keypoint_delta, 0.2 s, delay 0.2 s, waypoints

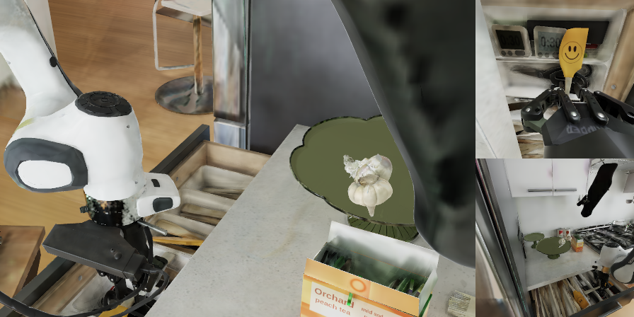R -172 680 696, 1 100 1, -91 0 41, 32. Camera 585, 0 52 85, 100 0 0

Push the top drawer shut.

R500450510496500502504500498
